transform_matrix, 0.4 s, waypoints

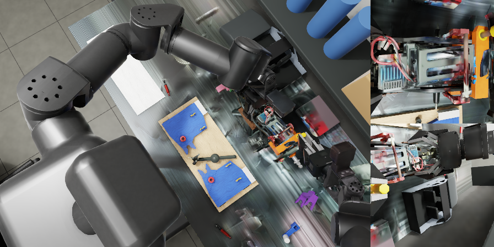R 528 -142 218, 23 78 -59, 96 -26 3, 14. L 491 10 139, 1 -41 -91, -100 -1 0, 76. Camera 157 -29 1026, 10 16 -98, 84 -55 0
right matrix: 0.131 0.964 0.232 0.528 0.571 -0.265 0.777 -0.142 0.810 0.031 -0.586 0.218; gripper: 0.014
left matrix: 0.010 -1.000 0.008 0.491 -0.912 -0.012 -0.410 0.010 0.410 -0.003 -0.912 0.139; gripper: 0.076

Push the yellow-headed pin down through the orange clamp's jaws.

right matrix: 0.130 0.964 0.232 0.528 0.571 -0.264 0.777 -0.142 0.811 0.031 -0.585 0.210; gripper: 0.000
left matrix: 0.014 -1.000 -0.001 0.490 -0.912 -0.012 -0.410 0.010 0.410 0.007 -0.912 0.138; gripper: 0.035
